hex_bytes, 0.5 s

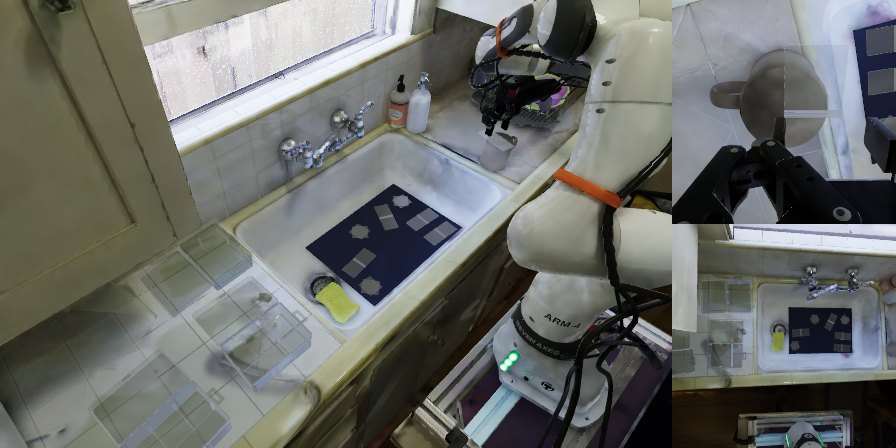R 477 729 1078, 0 100 0, -87 0 -50, 61. Camera 868, 0 73 69, 100 0 0

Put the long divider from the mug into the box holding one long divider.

7819C7806C2580B7FF4D6
